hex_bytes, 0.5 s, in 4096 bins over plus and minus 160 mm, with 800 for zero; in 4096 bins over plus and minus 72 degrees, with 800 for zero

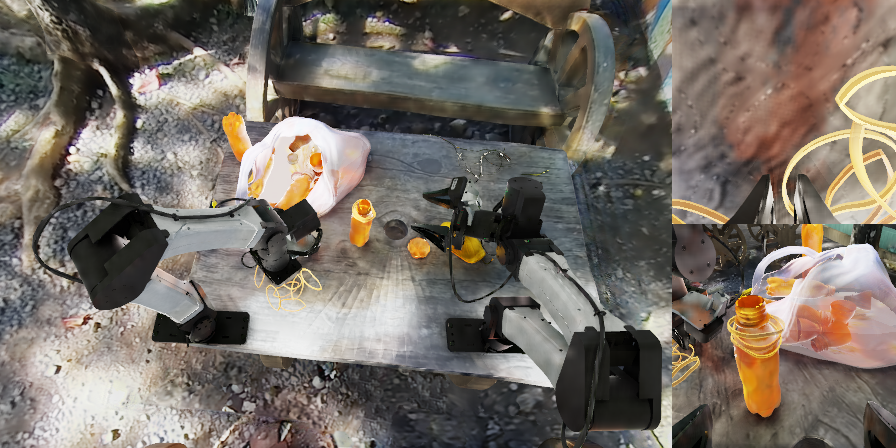R 171 715 394, -90 22 37, 38 2 92, 76. L -133 865 318, -1 100 -1, 65 0 -76, 14. Camera 878, -1 89 46, 100 1 0

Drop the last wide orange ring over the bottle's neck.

8008008008008008003C17FE7FE8018097FB809FFF
